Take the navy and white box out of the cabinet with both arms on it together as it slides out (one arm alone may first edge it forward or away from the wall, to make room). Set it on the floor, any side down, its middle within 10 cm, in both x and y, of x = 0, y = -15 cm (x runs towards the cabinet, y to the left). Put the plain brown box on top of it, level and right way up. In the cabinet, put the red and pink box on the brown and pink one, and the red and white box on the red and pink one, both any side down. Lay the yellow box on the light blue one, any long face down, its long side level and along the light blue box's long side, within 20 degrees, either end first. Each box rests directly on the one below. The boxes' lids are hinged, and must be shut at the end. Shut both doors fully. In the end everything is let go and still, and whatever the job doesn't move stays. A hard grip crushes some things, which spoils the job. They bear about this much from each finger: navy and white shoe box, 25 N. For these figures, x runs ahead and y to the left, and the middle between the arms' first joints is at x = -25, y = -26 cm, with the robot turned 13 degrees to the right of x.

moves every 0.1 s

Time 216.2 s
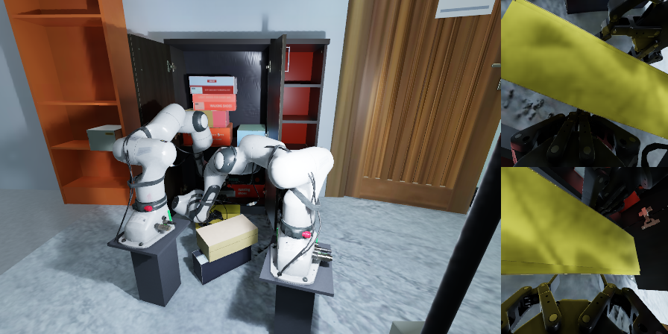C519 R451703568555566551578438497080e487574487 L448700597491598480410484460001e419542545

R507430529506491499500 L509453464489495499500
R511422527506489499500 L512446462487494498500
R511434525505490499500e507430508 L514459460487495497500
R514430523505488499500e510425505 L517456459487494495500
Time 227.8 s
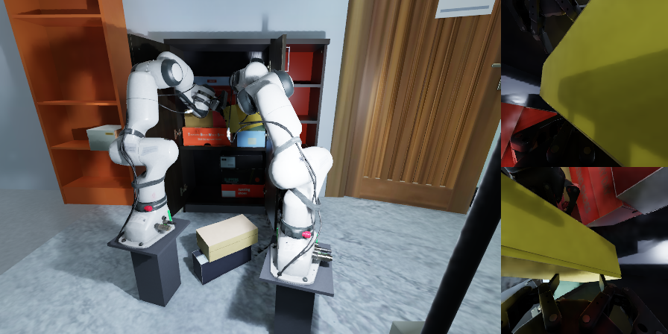C519 R502533644492572569526435571080e514506482 L475548651573549547492575434001e402489508

R497509514 L510497498
R497510515 L510497499
R498511517 L511498501
R497511519 L511498502
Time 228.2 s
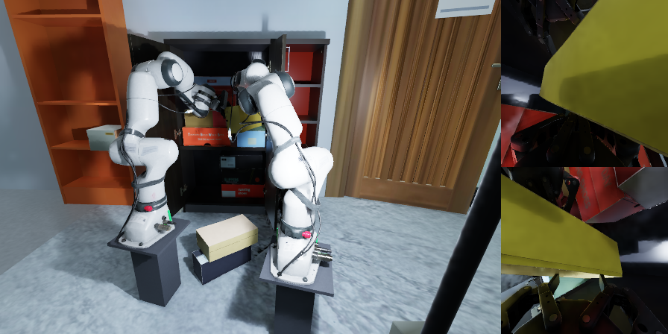C519 R505535645492573568527436572080e515507483 L476547651573549547492575434001e402489509

R497511520 L511499504
R496511520502499498500 L511500504
R493509518502498499500 L510501504
R492507518502498499500 L510501504
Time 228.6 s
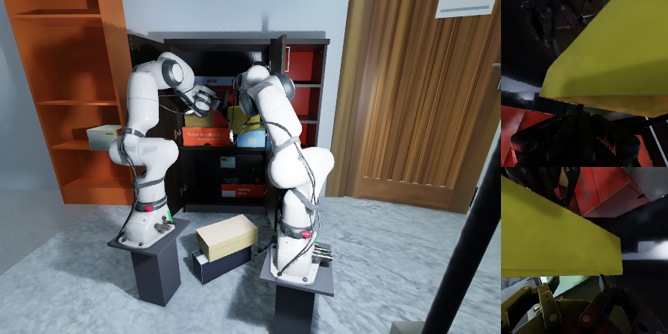C519 R507538647493573568527436572080e516509485 L477547652573549547492575434001e403490510

R491505518503498500500 L509502504
R490504518503498500500 L509502504
R490502518503498500500 L509502504
R489502517502497500500 L508503504
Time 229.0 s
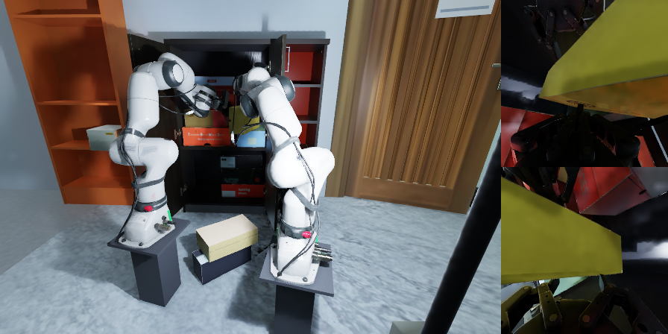C519 R508539649494573568526435572080e516510487 L478547653573549547492575434001e403490510

R488502516502497500500 L508503503
R487502514502498501500 L508503502
R487502513502498501500 L507503502
R486502512502498501500 L507503501
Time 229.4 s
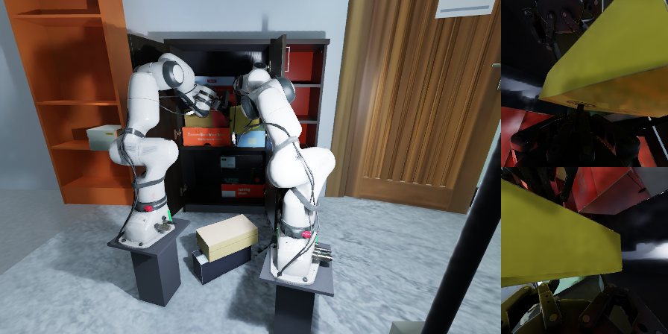C519 R509538650494573568526435572080e517512488 L478546654573549547492575434001e403491511

R486502511502498501500 L507503501
R486502510502498501500 L506503500
R485502508502498502500 L506504500
R485502507502498502500 L506504499
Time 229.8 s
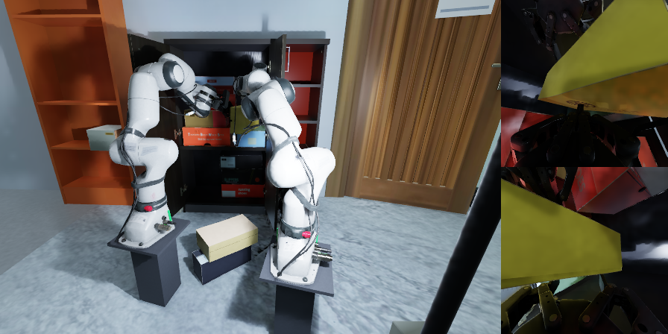C519 R509539651495573568525435571080e517513489 L478546654573549547492575434001e403491511

R485502507502498502500 L506504499
R485502507502498502500 L506504499
R485502507502498502500 L506504499
R485502507502498502500 L506504499
R485502507502498502500 L506504499
R485502507502498502500 L506504499
R485502507502498502500 L506504499
R485502507502498502500 L506504498
R494502504502498502475 L497504502
R503502501502498502475 L489504505
R501499497502498502477 L486501502
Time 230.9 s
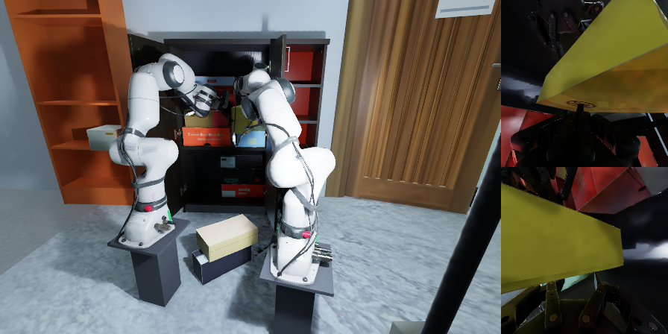C519 R509539651494573568526435571058e517512489 L478546654573549547492575434001e403491512

R499494493502498502493 L484499499
R494485481501498502500 L475494492499500500500
R489477469501498503500 L466489486498498500500
R489477468501498503500 L466488485
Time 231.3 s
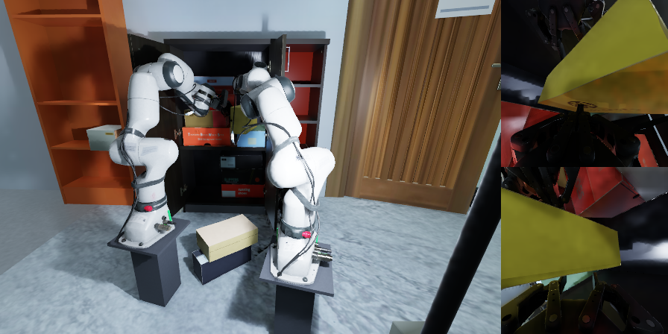C519 R506536649492571570527434570055e516510486 L476545654574549547493575434001e402490511

R490476460500498504500 L463487479497496500500
R493479455500499504500 L462490475495495499500
R496481452500500504500 L460492472494494499500
R496484448499501505500 L459494472493492499500
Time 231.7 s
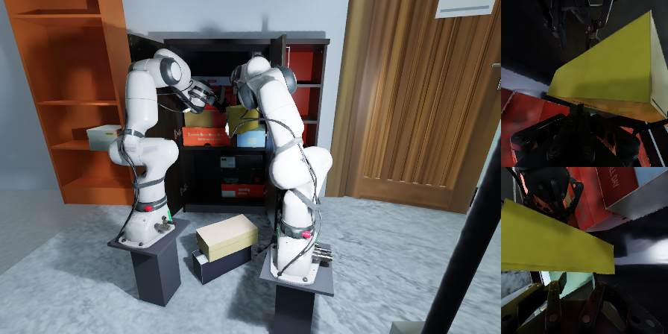C519 R500527640487570570529435570055e515501476 L471540651573549547496572431001e401487505

R495487446498501507500 L459495472493491499500
R495489445498501508500 L460497472492490498500
R495491445498501509500 L462499472491490498500
R495492445498502509500 L463500473491489498500
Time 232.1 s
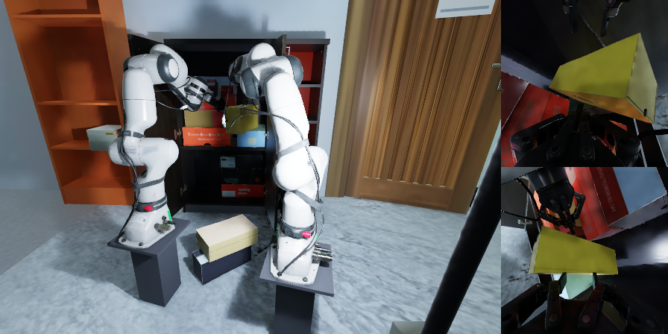C519 R495521627482569570535438570055e519491464 L465537646571551549504567426001e401484498

R494493445498501510500 L463501474491489498500
R493495445498502511500 L463501473490488498500
R493497445497502512500 L461502473490487498500
R492498446497502513500 L461503472490487499500
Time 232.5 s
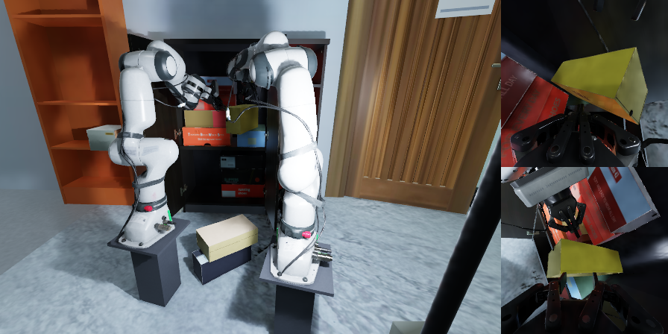C519 R490517615479568570542442569055e526485454 L461535641569552551513560421001e401482492

R491501445497505515500 L456502468488485499500
R490504445496509517500 L451502464486482498500
R494507457497506514500 L456503470489485499500
R495511465497508514500 L455503467490486499500
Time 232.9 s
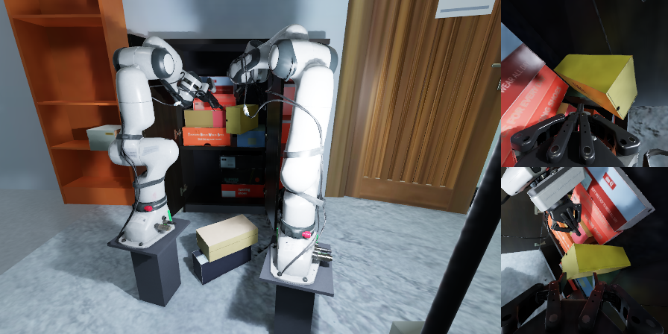C519 R485515601475567570557452566055e540481445 L454533635563556554527549417001e401480483

R500515474497512513500e523497482 L454504466490485499500
R506522486498518512500e509498488 L452505464489485499500
R510527495498521510500 L451504463489485499500
R515531504499523508500 L453504463490486499500
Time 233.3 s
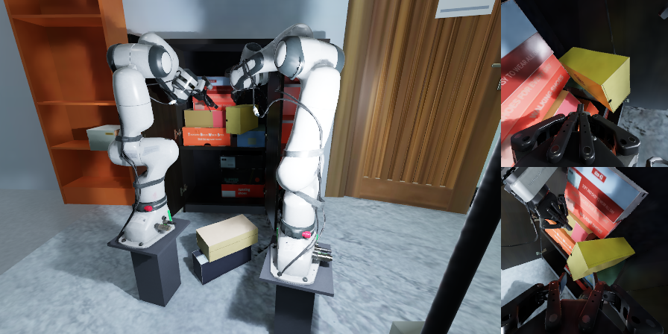C519 R484519596479566572574462556055e543480442 L446532628558559556540539417001e401479474

R518533511499524507500 L454504463491487499500
R517534517500524507500 L455505463491487499500
R515536520501524507500 L455506463491486499500
R511537520502524507500 L455506462491485499500
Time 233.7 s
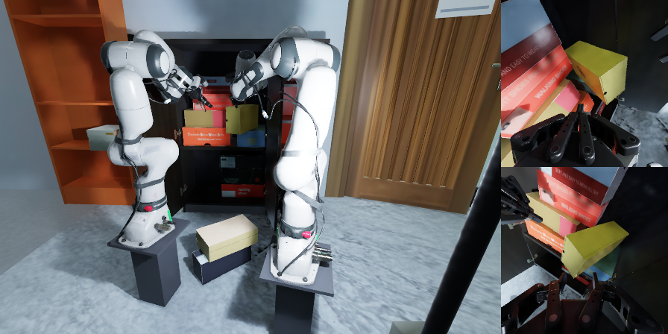C519 R486527598492565575588470536055e540481443 L438531621554562557551531419001e402479465

R508538519502524507500 L456506462491484499500
R503538517503523507500 L456507460490483499500
R501537516504523508500 L457507459490483499500
R497536515504523508500 L457507458490482498500
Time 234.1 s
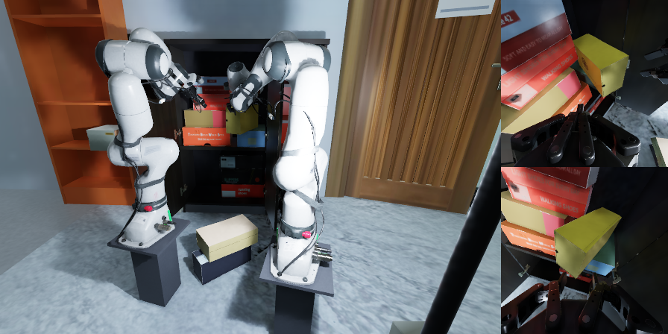C519 R485538601503563577597479513055e534482447 L431530613548565559563521425001e404481456

R495535514505523508500 L457507458490481498500
R491535513505523508500 L457508457490479498500
R488535512506523508500 L457508456489478498500
R492524510504516505500 L465509465492484500500
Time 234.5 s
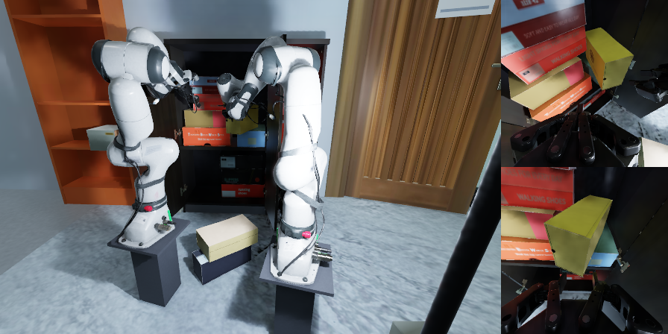C519 R480549602514562578599490490055e528484451 L423529605541569560576510436001e407483447

R493521511504514504500 L467509466493485501500
R497516513504512503500 L468510469494487501500
R500514512505512503500 L469510471494487501500
R501513513504509501500 L469510473495489501500
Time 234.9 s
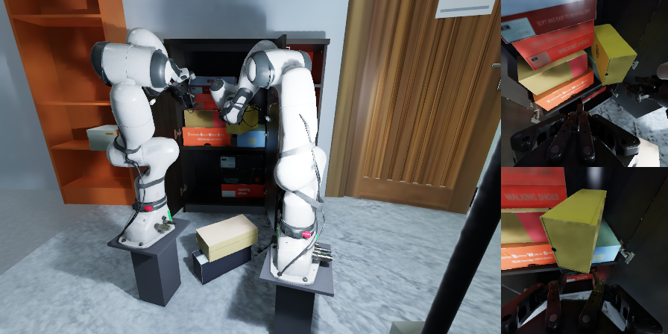C519 R477554603519561577598497479055e522486454 L419528598537571560582505443001e411486440

R502511513504507500500 L471509475496491502500
R504508513503506499500 L473509477497492502500
R506506512503505499500 L475509479498493502500
R506505511502505498500 L476509480498493502500
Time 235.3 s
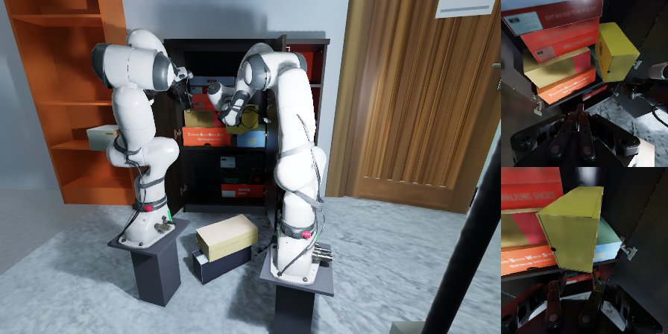C519 R475556604521560577596501474055e519487456 L416528595534572560585503448001e413488437

R506505511502504498500 L476509480498494502500
R506506511502504498500 L476509480497494502500
R506506510502504498500 L476508482498495502500
R506505509502503498500 L478508484498495502500
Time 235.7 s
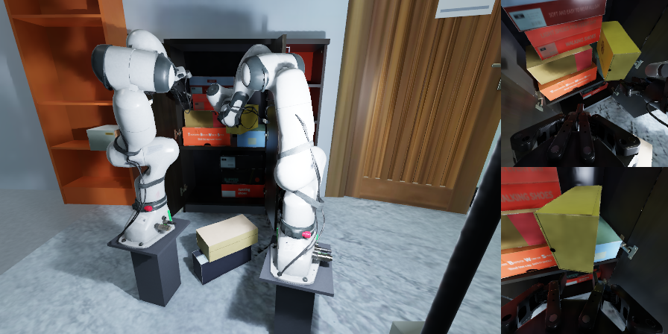C519 R475558605522560577596502471055e518488456 L414528593533573560587502450001e414489436

R507503508502502497500 L480509486499496502500
R507502507501502497500 L482509487499497502500
R508501507501502497500 L482510488499497503500
R508501507501502497500 L482509488499497503500
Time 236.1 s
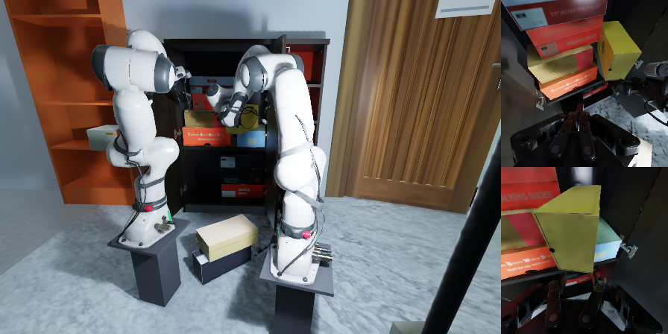C519 R475558606523559577595502470055e517488457 L413528592533573560587502450001e414489435

R507501506501501497500 L483509488499497503500
R504502505 L485507489499497502500
R502501503 L490505492
L495502496
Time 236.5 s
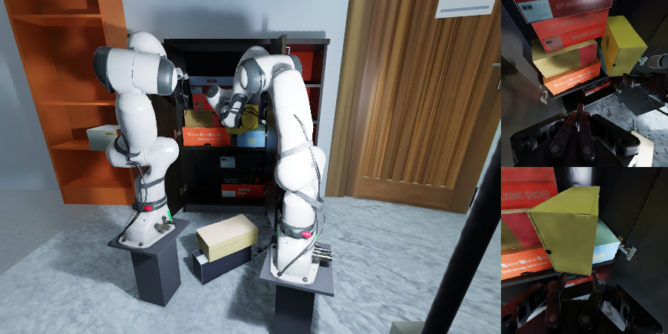C519 R476559607525558577595500469055e516489458 L409530590530574560588502453001e416491433

hold
L501500502
L502500503
L502500503
L502500503
L502500503
L501500503
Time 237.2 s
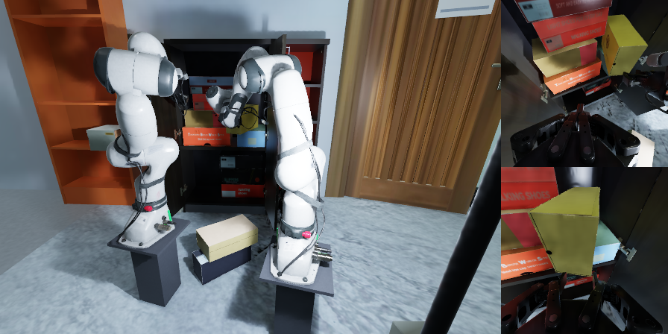C519 R476558608525558578595500469055e516489458 L409530589529574560588503453001e417491432

L501500503
L500500503
L500500503
R496500501500504500500 L500500503
R490501504500508500500 L500499503
R485501507499512500500 L500499503
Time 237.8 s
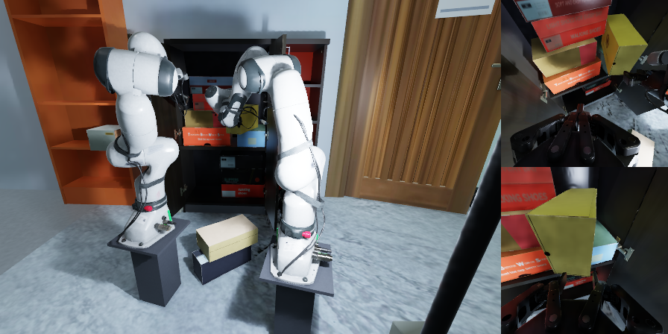C519 R477558607527558577594500467055e515489458 L409530589529575560588503453001e417491433

R478504510499513501500 L500498503
R482507516498510501500 L500498502
R489509521499506501500 L500498502
R498510523498503501500
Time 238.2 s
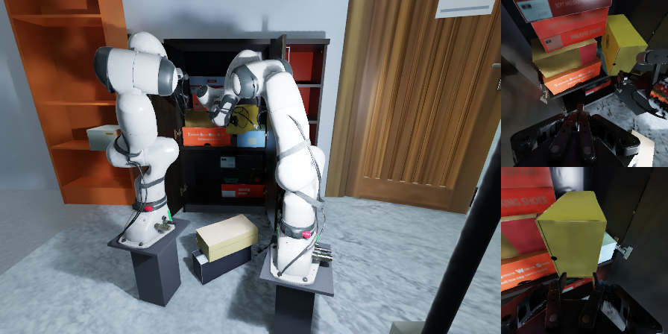C519 R473557610535556575590500457055e509493461 L409530590530575560588503453001e417491433

R504509522498502501500
R510507523499498501500
R513506525499495501500
R515506526500491500500
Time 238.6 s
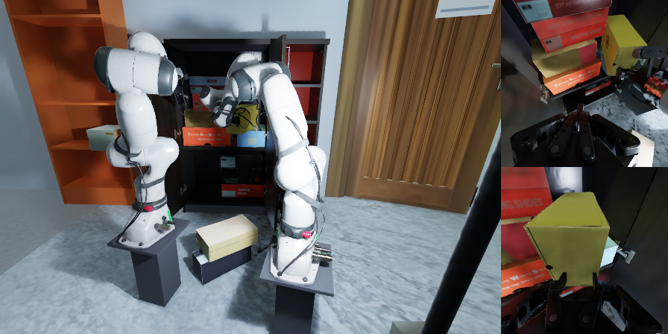C519 R476557616535555575591500458055e508495464 L409530590530574560588503453001e416491433

R517506527500490500500
R519507527501489499500
R519508525501489498500
R520508525501489498500
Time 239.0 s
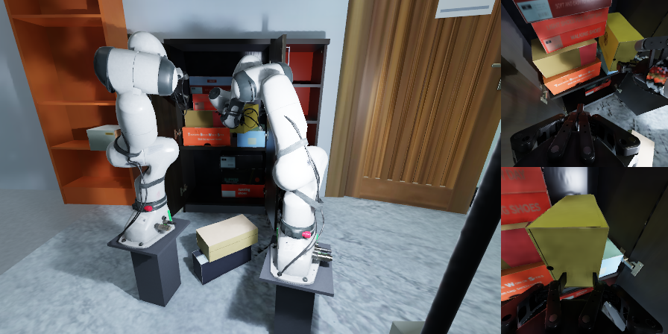C519 R482557623528554580594502466055e510496467 L409530590530574560588503453001e416491433

R520508524501489498500
R520508525502488498500
R520507525502488498500
R519507524502489498500
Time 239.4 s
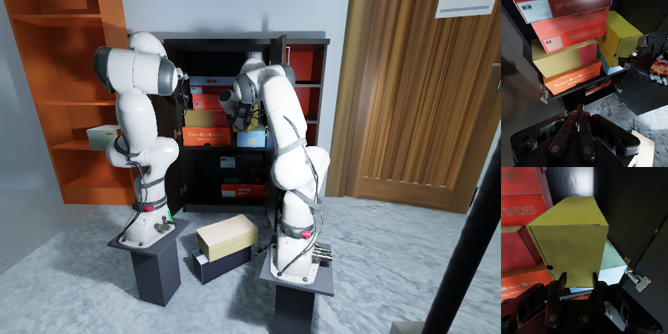C519 R487557630520551583597502475055e512497470 L409530590530574560588503453001e416491433

R517507522502490498500
R514506519502492498500
R508505515501494498500
R506503514501495498500
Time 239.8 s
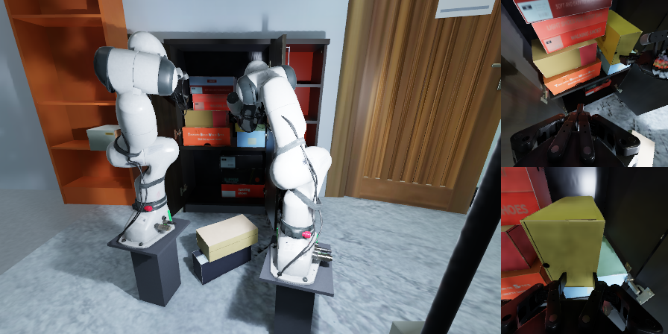C519 R492559633516550585598501481055e514498473 L409530590530574560588503453001e416491433

R504502514501495498500
R505501515502495499500
R506501516502495499500
R506501517502495499500
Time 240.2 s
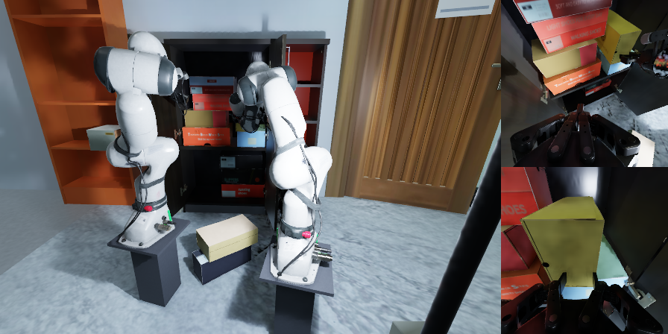C519 R493559635513549586599501484055e515499474 L409530590530574560588503453001e416491433

R507501517502495498500
R504501515501495499500
R502501513501496499500
R500501510
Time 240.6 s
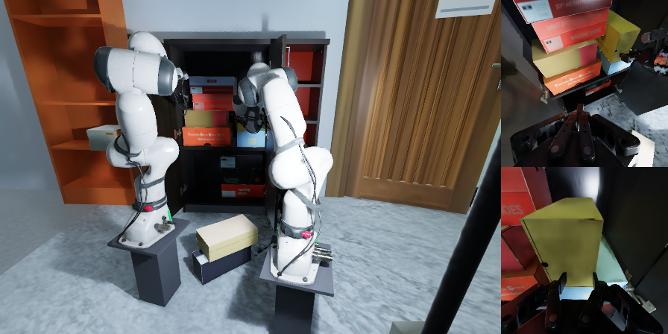C519 R495559637512549587599500487055e516500476 L409530590530574560588503453001e416491433

R499501509
R498501508
R498501508
R498501508
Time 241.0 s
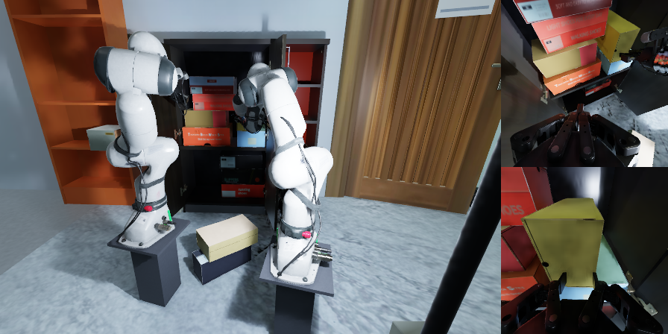C519 R495558638511548587599500488055e516500476 L409530590530574560588503453001e416491433

R499502506
R499502504
R499501501
hold
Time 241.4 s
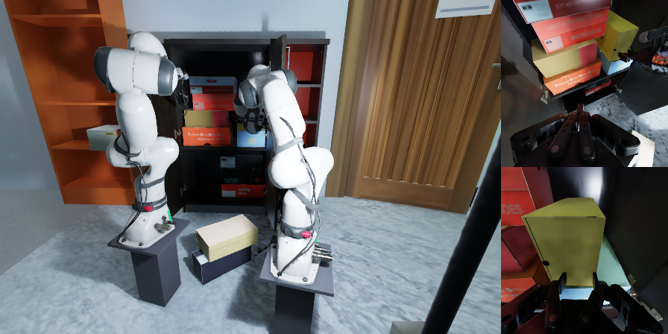C519 R495559639510548587599500489055e516502478 L409530590530574560588503453001e416491433

hold
R500499498
R500499498
R500499498
R500499498
R500499498
R500499498
R500499498
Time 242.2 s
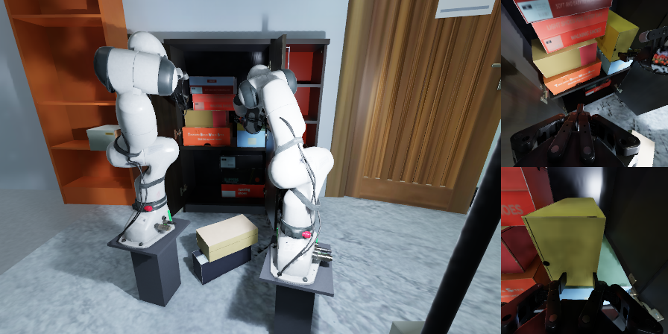C519 R495559639510548587599500489055e516501478 L409530590530574560588503453001e416491433

R496495484498500501460 L496493490501501500500
R492491470497500502460 L491485481
R489488457495500503460 L487478472501503500500
R488491446492501505463 L487479464501504500500
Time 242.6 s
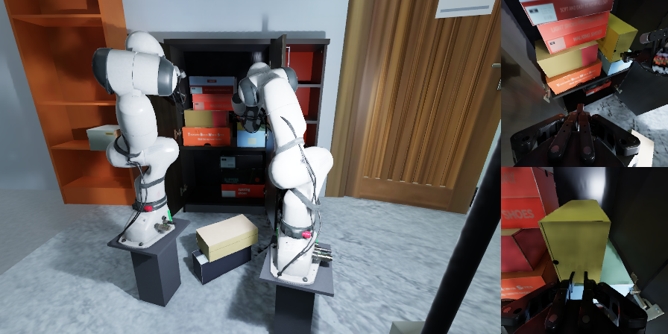C519 R491556636508549587599502490017e516499475 L406527587531573561588502453001e416492431

R489495439489501506479 L487481461501505501500
R488500436487501507488 L489485461501506501500
R493504448489501506500 L494492470501505501500
R492507449488501506500 L494497471501505501500
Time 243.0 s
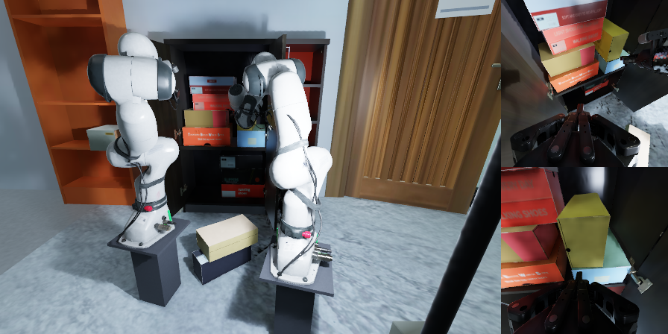C519 R486554624505555583599507489000e520492466 L402522579533572561587503450001e416495426

R490509449488501507500 L494500470501506501500
R486511445486501508500 L493501467501507501500
R490508455489500506500 L496500473500506501500
R490508453489500506500 L496501472501506500500
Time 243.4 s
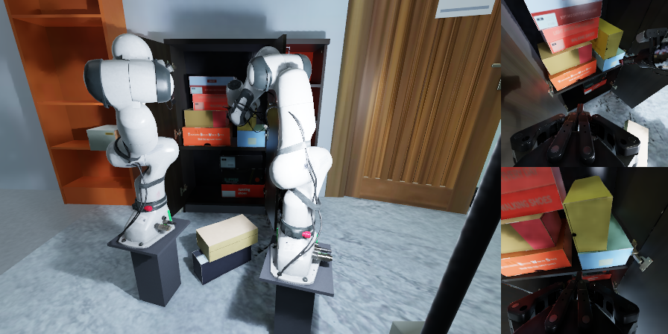C519 R481556612501565576598513488000e524488460 L398521573536571561584503446001e416498422

R490508452488501508500 L496502471501506500500
R487510447486501509500 L493503468501507500500
R491508456489501506500 L496502473501506501500
R493506453490501507500 L495502473501506501500
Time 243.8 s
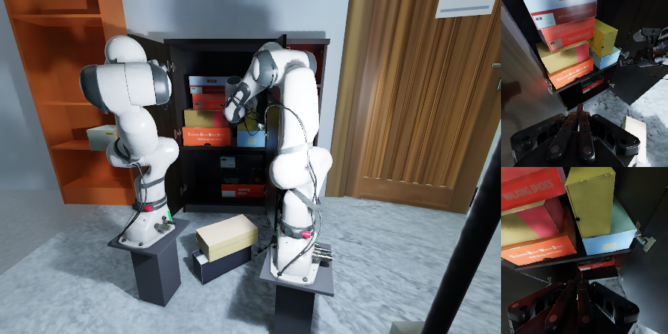C519 R476557602496572569597520485000e527485455 L394522567539570560582503443001e415500418

R496506450489501508500 L493502472502507501500
R495508443487501509500 L490503470502508500500
R498506453490501507500 L493502475502506500500
R503503450491501507500 L491502477502506500500
